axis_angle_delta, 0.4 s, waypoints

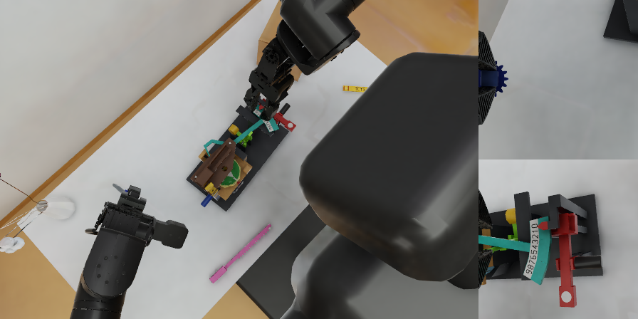R 313 -115 234, -2 26 -97, -100 -3 1, 22. L 386 267 190, 39 -2 -92, -38 91 -18, 16. Camera 140 119 1049, 14 -14 -98, -70 -71 0

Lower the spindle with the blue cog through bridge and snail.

right position: 0.7 -3.7 -0.4; rotation: -0.37 0.20 -0.91 0.7; gripper: 2.3
left position: -2.7 -8.5 9.0; rotation: -0.34 0.92 0.17 20.1; gripper: 0.0
